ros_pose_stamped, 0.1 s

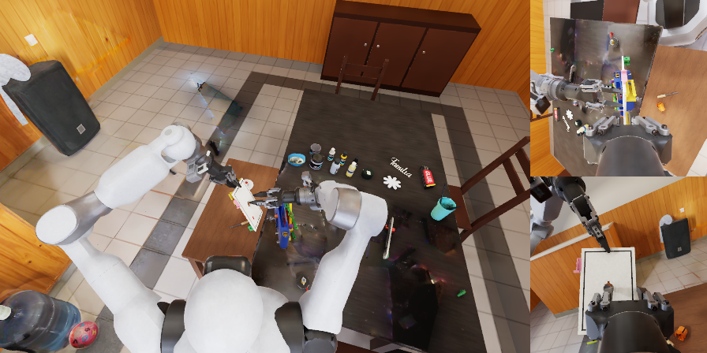R 458 -31 317, 12 95 -30, 91 -22 -35, 48. L 460 26 393, 10 -52 -85, 2 85 -52, 16. Camera -119 -62 1162, 63 -1 -77, 1 -100 2
right_pose: {position: {x: 0.4577, y: -0.0312, z: 0.3167}, orientation: {x: -0.692, y: -0.413, z: -0.364, w: 0.467}}
right_gripper: {position: 0.0481}
left_pose: {position: {x: 0.4603, y: 0.0256, z: 0.3925}, orientation: {x: -0.006, y: 0.961, z: -0.271, w: 0.052}}
left_gripper: {position: 0.0164}

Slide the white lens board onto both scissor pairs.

right_gripper: {position: 0.0026}
left_pose: {position: {x: 0.4603, y: 0.0214, z: 0.3851}, orientation: {x: -0.006, y: 0.961, z: -0.271, w: 0.050}}
left_gripper: {position: 0.0158}
